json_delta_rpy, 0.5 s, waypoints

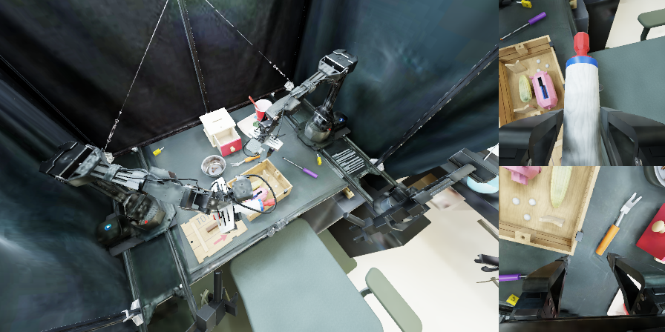R -22 -87 129, -1 15 -99, 92 40 6, 55. L -252 140 260, -15 -56 -82, -97 26 1, 39. Camera -434 216 837, 45 -26 -85, -50 -87 0

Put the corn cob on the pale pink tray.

{"right": {"position": {"x": -67.3, "y": 34.7, "z": -3.3}, "rotation": {"roll": 8.3, "pitch": 0.3, "yaw": -7.5}, "grip": 0.90}, "left": {"position": {"x": 0.1, "y": -0.1, "z": -0.1}, "rotation": {"roll": 0.1, "pitch": -0.1, "yaw": 0.0}, "grip": 0.00}}
